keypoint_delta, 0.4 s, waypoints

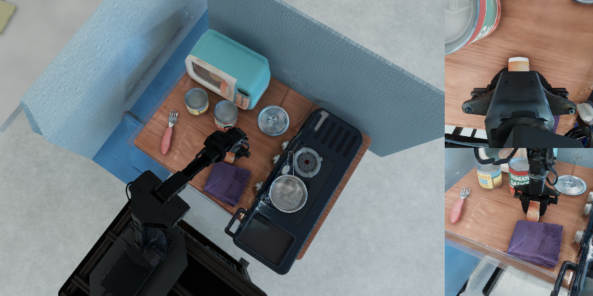R 23 890 166, 0 100 -1, 92 0 -38, 27. Camera 911, 0 98 19, 100 0 0

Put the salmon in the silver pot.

R537434471511500497488500505
